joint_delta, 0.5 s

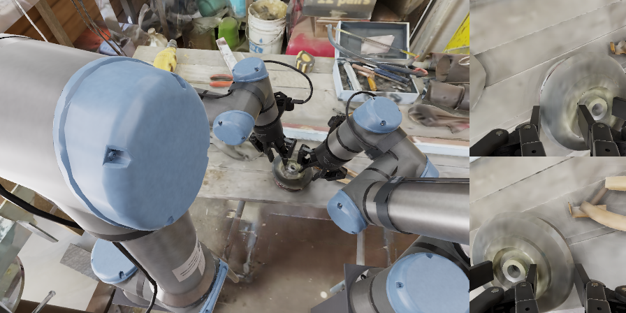R joints -45 -82 -152 -20 97 66, 310 -107 53, 11 28 -95, -33 -90 -30, 39. L joints -103 -95 -130 -47 73 6, 343 -19 60, -10 -28 -95, -33 -90 30, 39. Camera -114 9 764, 54 12 -83, 13 -99 -6

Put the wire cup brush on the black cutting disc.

R494514496493503494501 L509501499493496511501
